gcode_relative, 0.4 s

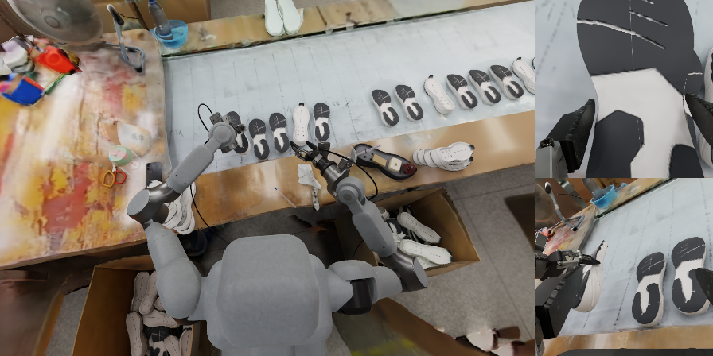R 539 -157 236, 82 48 -31, 27 -81 -52, 91. L 677 108 110, 53 -9 -84, 31 -90 29, 71. Camera 44 -2 1119, 37 -2 -93, -6 -100 0

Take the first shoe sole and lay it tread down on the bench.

T1 G91 G1 X2.5 Y27.0 Z11.7 A18.3 B7.0 C7.8 S90.5
T2 G91 G1 X-25.9 Y-27.2 Z51.5 A-20.2 B-4.1 C-5.1 S51.7
